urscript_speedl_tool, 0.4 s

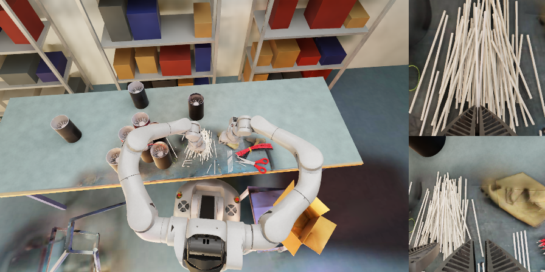R 119 1228 646, -23 94 23, 96 26 -7, 15. L -20 1333 631, 9 99 10, 99 -8 -8, 2. Camera 1364, 1 87 49, 100 -1 0

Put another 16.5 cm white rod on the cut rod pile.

speedl(in_tool([0.000, 0.000, 0.000, 0.00, 0.00, 0.00]), a=5) # right
rq_move(221) # right
speedl(in_tool([0.000, -0.001, 0.000, 0.00, 0.00, 0.00]), a=5) # left
rq_move(255) # left
